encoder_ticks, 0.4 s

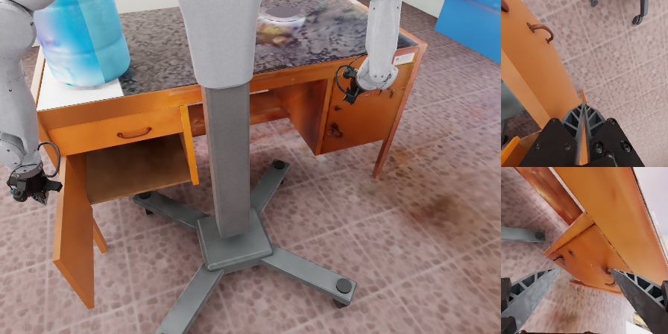R joints -60 -19 -49 -80 45 -30 -61, 125 -512 -81, 71 -22 -67, 40 -66 64, 82. L joints 108 -29 -28 -46 123 8 11, -5 571 -200, 10 8 -99, 34 93 11, 0. Camera -839 177 596, 69 -21 -69, -29 -96 0
1365,1828,1492,1141,2564,1703,1349,82,3282,1722,1731,1524,3444,2139,2173,0

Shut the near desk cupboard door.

1365,1828,1492,1141,2564,1703,1349,83,3298,1742,1734,1448,3440,2118,2123,0
